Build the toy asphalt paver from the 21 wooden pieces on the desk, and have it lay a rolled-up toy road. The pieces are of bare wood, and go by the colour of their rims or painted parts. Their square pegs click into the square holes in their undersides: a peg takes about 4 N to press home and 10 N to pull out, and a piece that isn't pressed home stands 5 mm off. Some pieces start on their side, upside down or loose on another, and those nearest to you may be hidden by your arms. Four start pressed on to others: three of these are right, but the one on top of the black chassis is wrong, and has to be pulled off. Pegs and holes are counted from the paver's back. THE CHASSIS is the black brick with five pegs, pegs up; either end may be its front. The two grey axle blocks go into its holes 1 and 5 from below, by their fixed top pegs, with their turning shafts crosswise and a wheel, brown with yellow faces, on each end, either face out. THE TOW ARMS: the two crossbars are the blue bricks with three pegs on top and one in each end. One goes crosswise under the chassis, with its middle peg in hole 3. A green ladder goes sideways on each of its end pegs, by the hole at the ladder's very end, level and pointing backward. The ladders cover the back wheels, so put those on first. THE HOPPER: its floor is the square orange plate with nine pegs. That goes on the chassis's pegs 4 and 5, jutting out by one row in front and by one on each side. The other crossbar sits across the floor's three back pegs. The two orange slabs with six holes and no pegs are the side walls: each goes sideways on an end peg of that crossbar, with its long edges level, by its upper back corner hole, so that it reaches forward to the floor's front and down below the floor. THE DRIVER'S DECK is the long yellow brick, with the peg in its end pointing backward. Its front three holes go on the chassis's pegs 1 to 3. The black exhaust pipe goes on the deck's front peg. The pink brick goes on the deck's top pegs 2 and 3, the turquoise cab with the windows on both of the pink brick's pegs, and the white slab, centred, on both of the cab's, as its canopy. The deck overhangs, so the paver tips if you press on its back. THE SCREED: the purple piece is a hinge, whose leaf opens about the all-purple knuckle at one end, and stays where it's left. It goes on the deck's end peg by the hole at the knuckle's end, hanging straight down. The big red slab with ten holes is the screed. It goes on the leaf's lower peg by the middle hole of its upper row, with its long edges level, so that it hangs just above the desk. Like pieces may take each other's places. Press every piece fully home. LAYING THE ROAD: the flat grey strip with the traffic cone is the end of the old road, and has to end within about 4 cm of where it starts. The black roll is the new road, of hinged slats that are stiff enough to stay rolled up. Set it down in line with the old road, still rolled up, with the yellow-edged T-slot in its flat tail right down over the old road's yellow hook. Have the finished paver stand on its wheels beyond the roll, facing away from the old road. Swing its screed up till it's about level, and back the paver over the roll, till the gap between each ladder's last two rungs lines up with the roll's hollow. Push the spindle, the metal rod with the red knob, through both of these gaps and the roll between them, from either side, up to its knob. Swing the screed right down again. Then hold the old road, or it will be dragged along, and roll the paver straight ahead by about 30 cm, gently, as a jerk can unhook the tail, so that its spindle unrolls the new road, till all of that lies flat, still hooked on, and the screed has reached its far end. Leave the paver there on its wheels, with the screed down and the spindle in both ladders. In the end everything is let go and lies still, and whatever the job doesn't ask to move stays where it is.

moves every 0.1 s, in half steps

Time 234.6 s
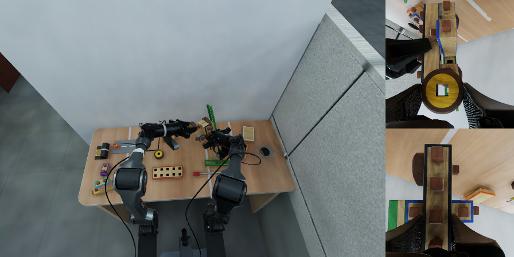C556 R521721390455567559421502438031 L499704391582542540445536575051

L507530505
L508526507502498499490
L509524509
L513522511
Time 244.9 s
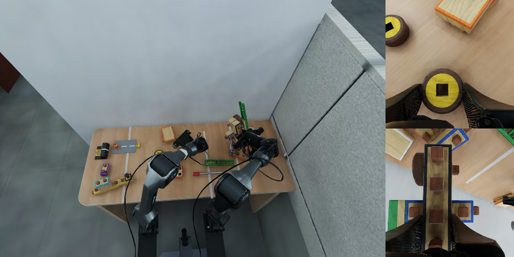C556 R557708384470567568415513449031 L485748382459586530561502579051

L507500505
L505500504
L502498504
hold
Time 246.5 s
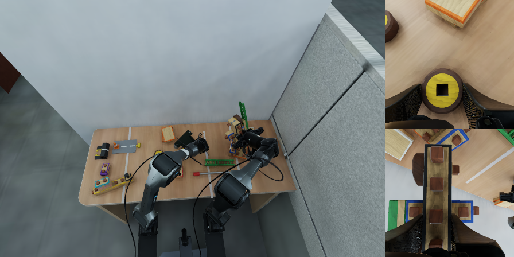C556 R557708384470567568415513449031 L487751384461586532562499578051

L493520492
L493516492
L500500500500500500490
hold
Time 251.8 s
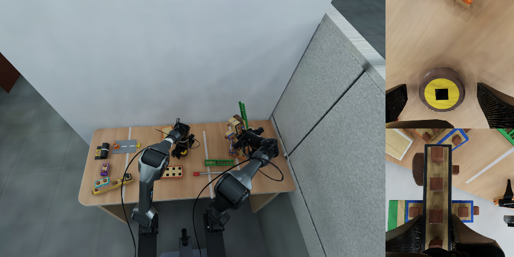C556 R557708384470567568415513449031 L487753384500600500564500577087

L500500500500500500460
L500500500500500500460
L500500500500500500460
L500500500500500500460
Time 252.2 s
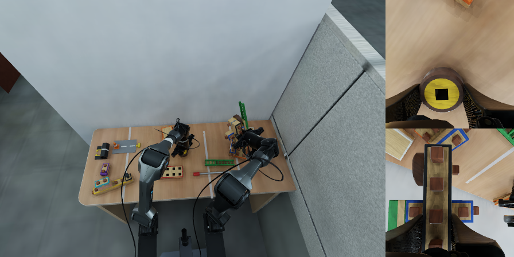C556 R557708384470567568415513449031 L487753384500600500564500577051

L500498500500500500460
L500498500500500500460
L500500500500500500460
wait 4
R478506505497504515490 L500474500
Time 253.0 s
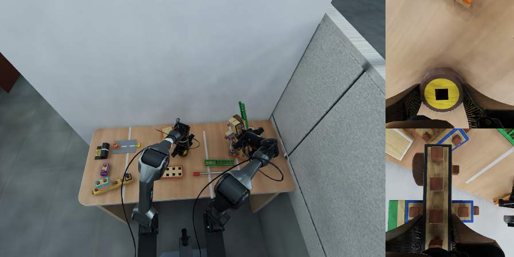C556 R556708384470567568415513450031 L487753384500600500564500577051

R454514511494508531490 L499448498
R410524524486516558490 L500434500521532493490
R377530533483522578490 L503426501542566489490
R360536540480526588490 L504438503558590485490
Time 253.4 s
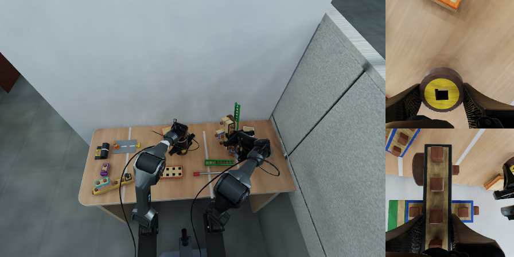C556 R542712386457561566411485457031 L486745382505599511578490562051

R356538542477528592490 L506450506564598484490
R383532536481524579490 L507460508559590484490
R407524530485520565490 L507462508554582487490
R445512521491512539490 L508464507548570488490
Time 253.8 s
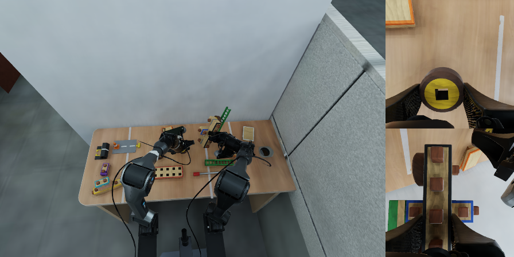C556 R523717391443547567421447470031 L486740382525592531595470511051

R475506513495508521490 L508466507543562488490
R490504507496504509490 L507468505540556490490
R495504503497500506490 L506468506539552488490
R494504501497500506490 L505468504539552488490
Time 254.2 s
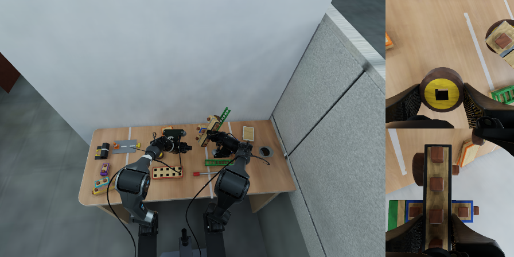C556 R522717392443546569422444473031 L487737382542582538590465474051

R494504501497500506490 L506466503539554488490
R493502499 L509464500542562489490
R495500498 L512464493543568488490
R495500498 L518466490550580484490
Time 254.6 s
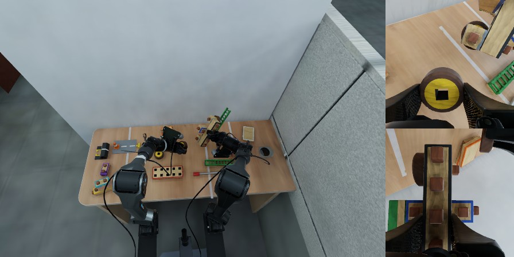C556 R522717392443545569423442474031 L486733383559571538574471439051

R495500498 L522470490554590482490
R495500498 L541492500537566484490
L557508512524536489490
L546506514510512493490
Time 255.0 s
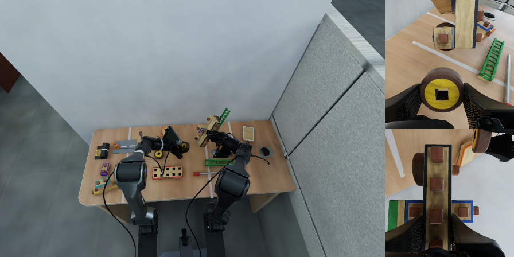C556 R521718392442545568423441474031 L491734382574561528548481414051

L528498510503504494490
L512490509
L508488507
L508488507
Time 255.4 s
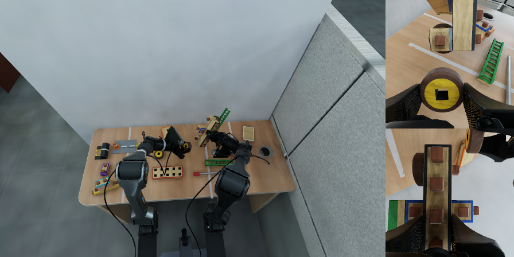C556 R521718392442545568423441474031 L493735383575560528547481414051

L508488507
L507490505
L505494502
L504496500
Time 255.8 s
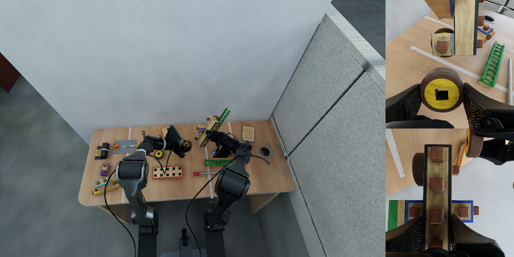C556 R521718392442545568423441474031 L493734384575559529547482414051

L504498498
L504498498
hold
hold
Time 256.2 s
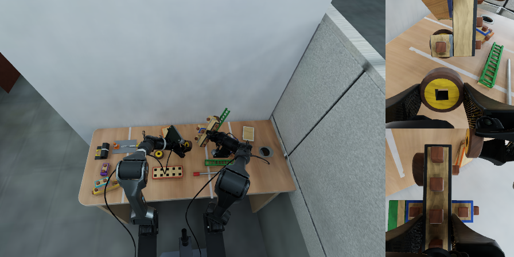C556 R521718392442545568423441474031 L493733384576559528547481414051

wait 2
L506490506501502502490
L514480513
L526464522501504502490
L533456528501506502490
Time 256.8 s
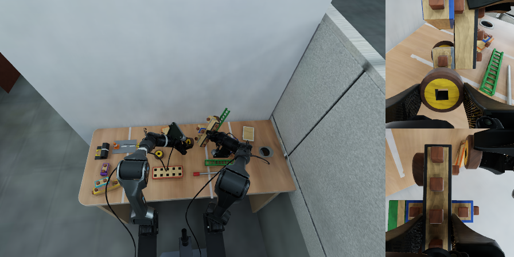C556 R521718392442545568423441474031 L497729387576558528546482413051

L530468522501506502490
L521486514
L515500508
L509504504
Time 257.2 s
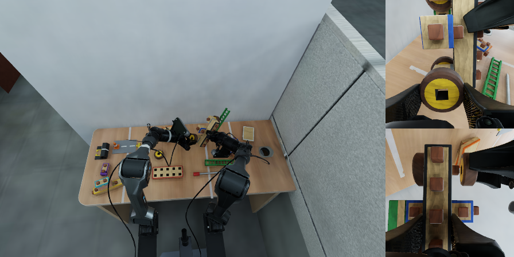C556 R521718392442545568423441474031 L501726390577558527544481412051

L504504503
L497504504
L495504503
L495504503
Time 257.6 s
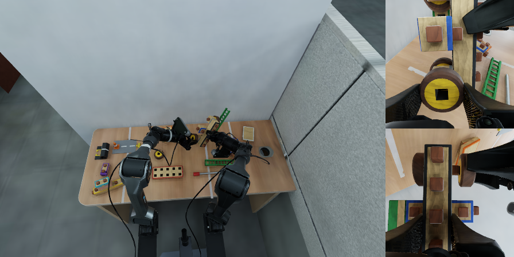C556 R521718392442545568423441474031 L501726390577558526544481412051

L496504502
L496502502
L497500504
hold
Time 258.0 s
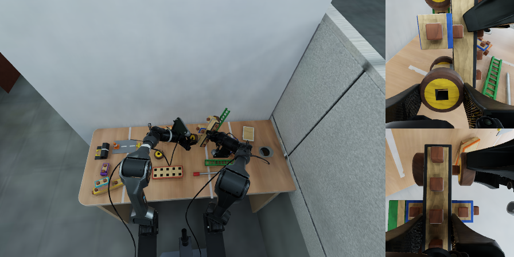C556 R521718392442545568423441474031 L501726390577559526544482412051

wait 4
L499498498
L497498499
L500500500
L503502501
L505504502
L508506502
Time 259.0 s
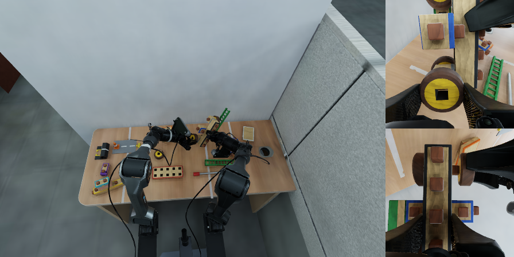C556 R521718392442545568423441474031 L501726390576559526544482412051

L507504501
L505504502
L504504500
L503504501
L503502501
hold
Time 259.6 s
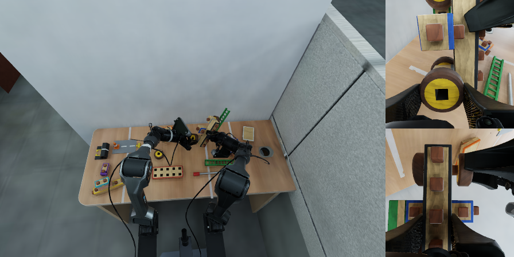C556 R521718392442545568423441474031 L502727390576559526544482412051

hold
hold
hold
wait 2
R485488497503494505490 L510512497499502503490
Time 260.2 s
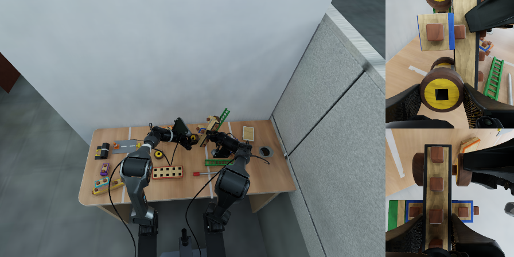C556 R521718392442545568423441474031 L502727390576559526544482412051

R468476492504488511490 L520522496498504501490
R456466485505484518490 L523524492496504502490
R441454480506480524490 L523526488494506501490
R444456480503480523490 L517522486494506501490
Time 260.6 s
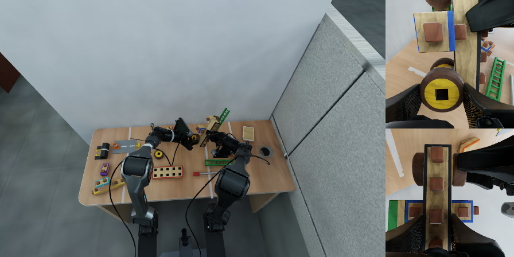C556 R521717392442544568424441473031 L503728391576559527544483412051

R444458480505480522490 L516522484494506501490
R444458480503480523490 L516524484494506501490
R444460480503480521490 L516524484494506501490
R457468484502484517490 L513518486494504501490
R467476486502488512490 L510514490
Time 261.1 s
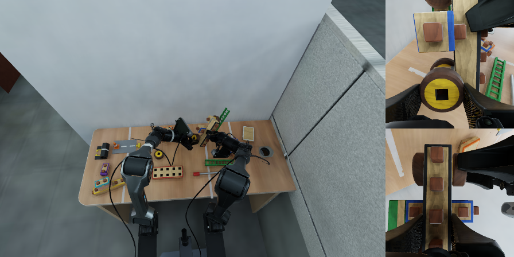C556 R521717392442544568424441473031 L503728391576559527544483412051

R474480489501490511490 L509512491496502502490
R479484491500492509490 L507510492
R483488493501494506490 L505508493
R488490495500496504490 L503508494
R491494496499496503490 L503506496498500501490
R496498497498498501490 L503504496
R500500500500500500490 L501502497
R502500499
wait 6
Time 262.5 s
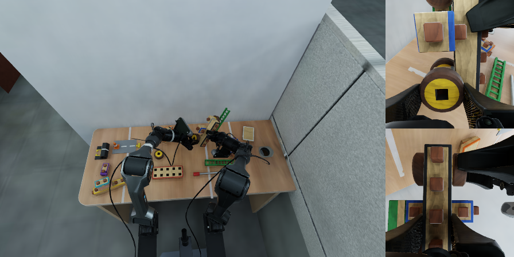C556 R521717392442544568424441473031 L503728391576559527544482412051

hold
hold
L499502498500500500538
L499502498500500500538
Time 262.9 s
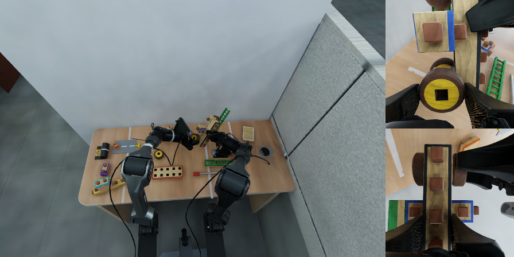C556 R521717392442544568424441473031 L504728391576559526544483412066

L499502498500500500531
L497500499502500499511
R504502503
R504502503
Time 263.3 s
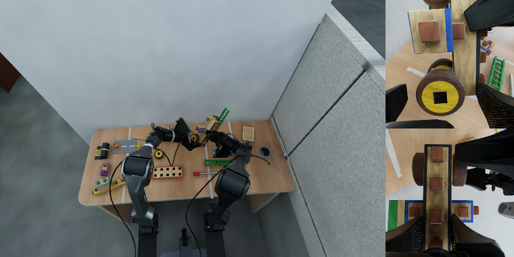C556 R520717392441544568424441472031 L504728391576559526544483412087

hold
hold
hold
L482484496
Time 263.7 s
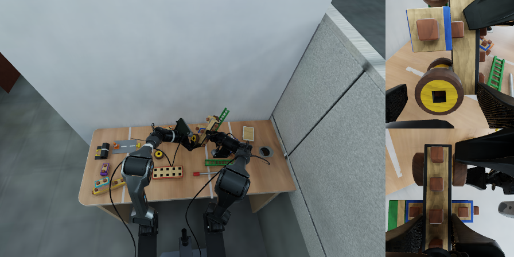C556 R521717392441544568424441472031 L504728390576559526544483412087

L462470489
L424468478492494514500
L396474468485492526500
R494496467511498487490 L379508466473484547500
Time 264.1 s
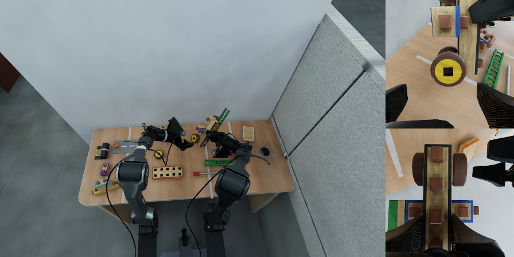C556 R521717392442544568424441473031 L491725388570566527549482415087

R484492433523494476490 L374534473465478562500
R479490407532492467490 L372548478463474570500
R479484402538492466490 L370552479461472571500
R488486436527496478490 L368552479462472573500
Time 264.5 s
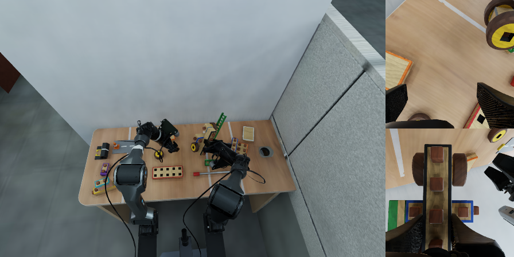C556 R518717378446544572417461461031 L471732384538591517566487426087

R493488470517498489490 L370552479460472574500
R497490490506500499490 L390546482466476564500
R498490496 L411536487473480551500
R499492498 L447518495485488531500
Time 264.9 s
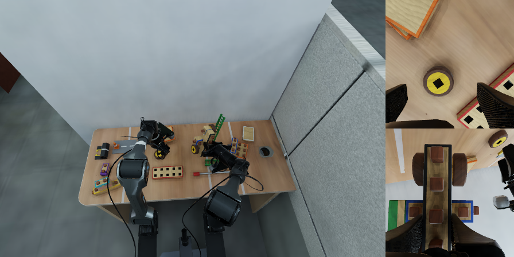C556 R517716376447543573416466459031 L456739381508600503576496436087

R499494498 L473506501493496517500
R499496498 L491498505499500507500
R497496499 L497494506
R497498499 L497494506
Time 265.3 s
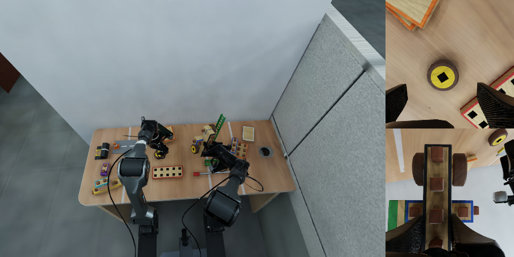C556 R517716376447542574416465459031 L453741380503600500578498437087

L497494506
L497498504
hold
hold
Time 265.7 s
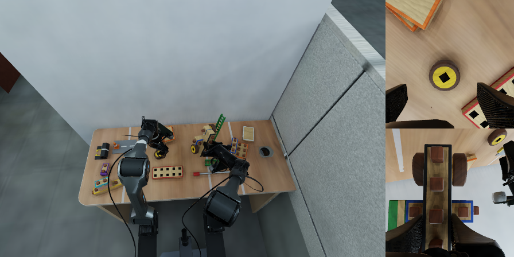C556 R517715376447541574416465459031 L453740381501600500578499437087

hold
hold
L500508500
L499516498500498500500
L500532496
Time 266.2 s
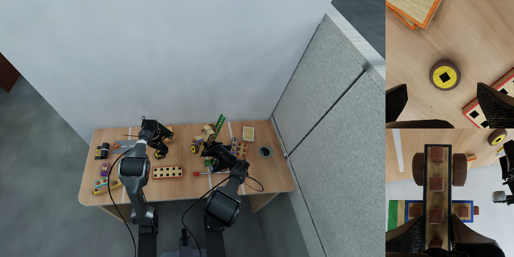C556 R517715376447541574416465459031 L453741380501600500578499437087

L499544494498496501500
L500554496
L499556498
L500548500
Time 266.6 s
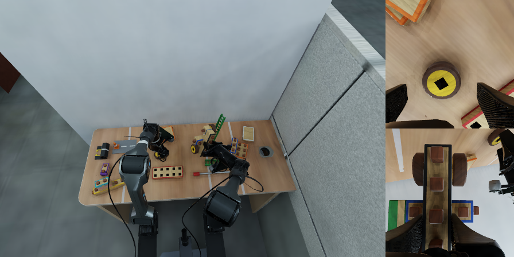C556 R517715376447541574416465459031 L453747380501600498579498438087

L500538500
L500524500
L500514500
L500508500
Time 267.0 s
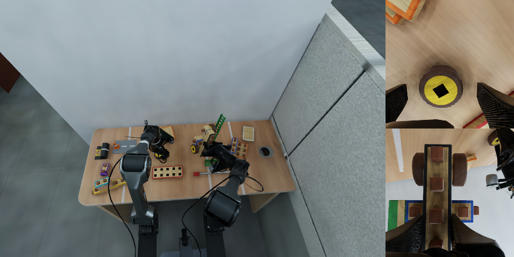C556 R517715376447541574416465459031 L453752380501600499579499439087

L499506498
L499506498
L499506498
L499504498
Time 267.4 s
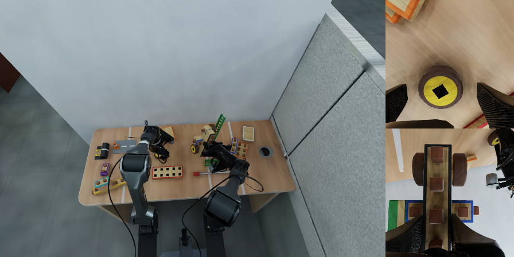C556 R517715376447541574416465459031 L453752380501600499579499438087

hold
hold
hold
hold
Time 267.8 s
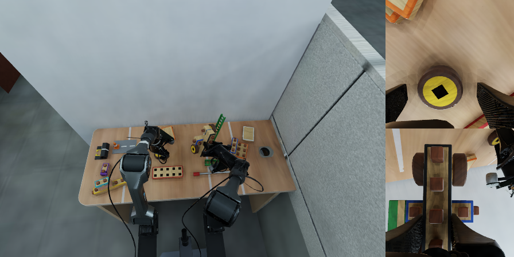C556 R517715376447541574416465459031 L453752380501600499579499438087

L500500500500500500460
L500500500500500500460
L500500500500500500460
L500500500500500500460
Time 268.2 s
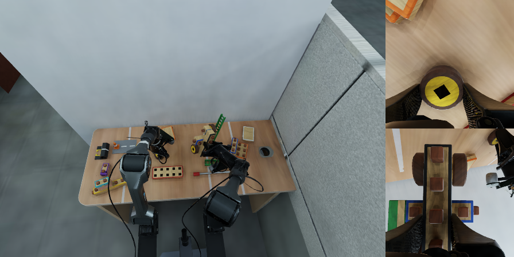C556 R517715376447541574416465459031 L453752380501600499579499438051

L500500500500500500460
L500500500500500500460
L500500500500500500460
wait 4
L500474500
L500450500
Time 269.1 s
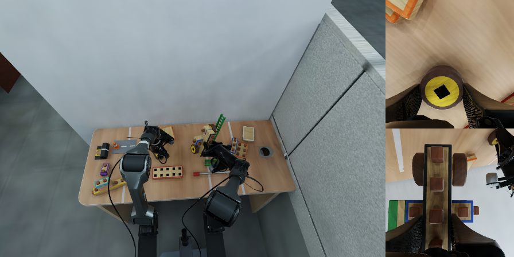C556 R517715376447541574416465459031 L453752380501600499579499438051

L521414514514468488490
L543384529525438475490
L564368538533410460490
L577362538533398448490
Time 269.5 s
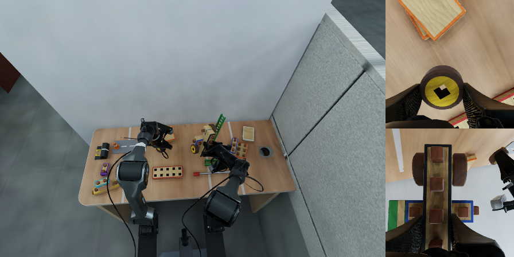C556 R517715376447541574416465459031 L457738383508599511592497460051

L581358531530396438490
L579354528526398431490
L575346525523404426490
L572340520520410423490
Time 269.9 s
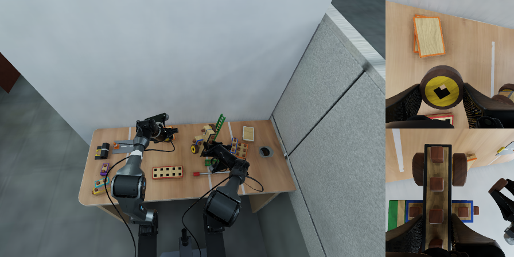C556 R517715376447541574416465459031 L469715386528589537591464519051

L568338508515418419490
L564336500512424414490
L560336488505430409490
L556336481500436404490
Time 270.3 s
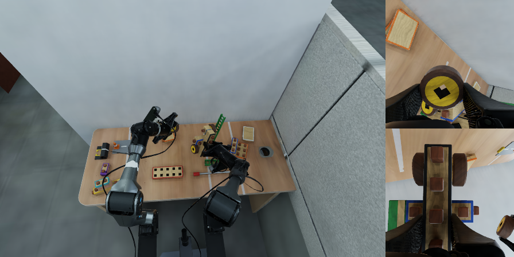C556 R517715376447541574416465459031 L478693385543571556551430550051

L554376482476440406490
L555414488456446406490
L553458494436454407490
L554484495424460410490
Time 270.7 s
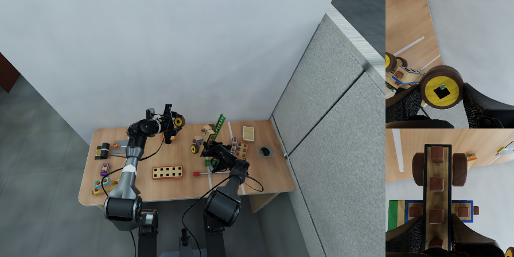C556 R517715376447541574416465459031 L485681384555560558501430571051

L554500498420464411490
L550502500418464412490
L550498500418464412490
L549502498417464411490
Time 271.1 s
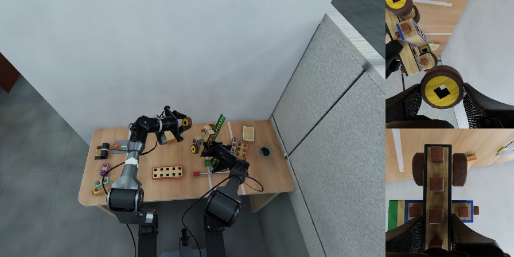C556 R517715376447541574416465459031 L494683384572552546456484588051

L554506503418466412490
L557508508419466414490
L560510522445476441490
L564512529473486467490
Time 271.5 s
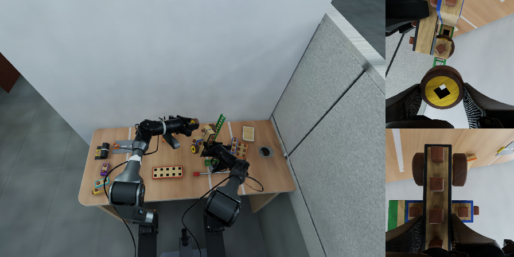C556 R517715376447541574416465459031 L503686385582539541445536575051

L545504521492494486490
L523498513498498492490
L507492505
L505492502
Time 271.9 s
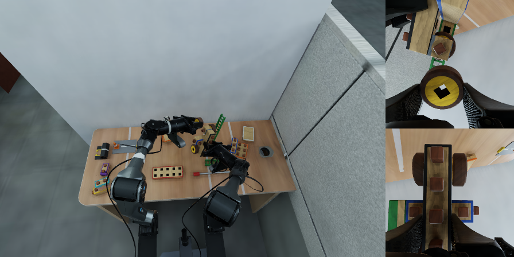C556 R517715376447541574416465459031 L506688387582538543444539573051

L505490502
L504490500
L504492500
L504492500
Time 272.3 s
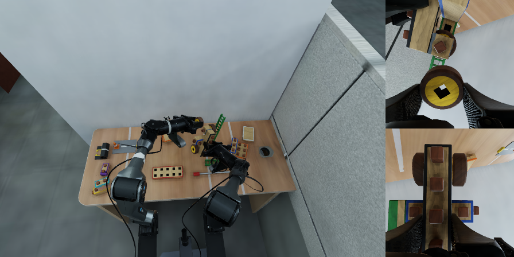C556 R517715376447541574416465459031 L506687388583536543444540573051

L504494498
L504496498
L504496498
L502496499
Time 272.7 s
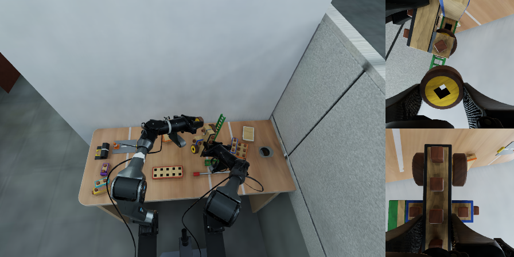C556 R517715376447541574416465459031 L507687388583536543445540573051

hold
hold
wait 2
L499512494
L500524487503500501490
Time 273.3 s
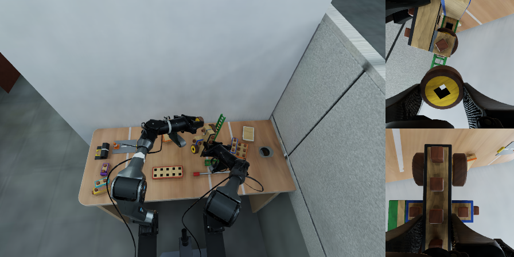C556 R517715376447541574416465459031 L507687387583536542446540574051

L498538480503502501490
L497540477504502500490
L496532480
L494524485
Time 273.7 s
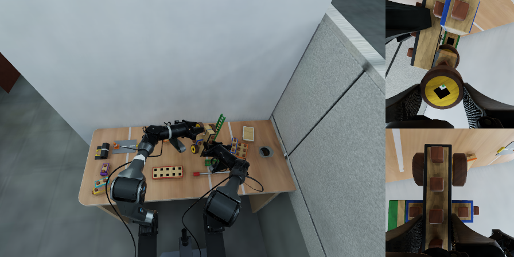C556 R517715376447541574416465459031 L507693384584535541447539576051

L493518488504498500490
L493516490
L496514493
L498514496
